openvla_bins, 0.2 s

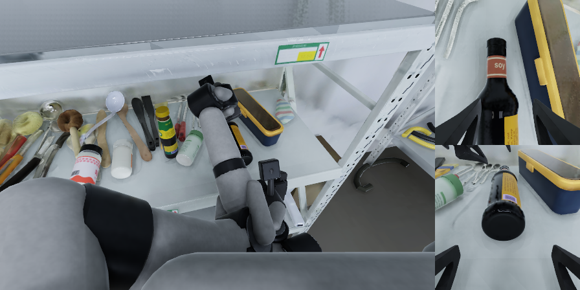R 98 78 598, -23 -54 81, 97 -17 17, 89. L 27 -97 703, 20 1 98, 88 -44 -18, 50. Base. Camera 536, 0 -70 -72

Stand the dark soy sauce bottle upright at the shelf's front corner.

120 116 149 129 130 129 252 124 132 160 115 132 126 142 128 128 128
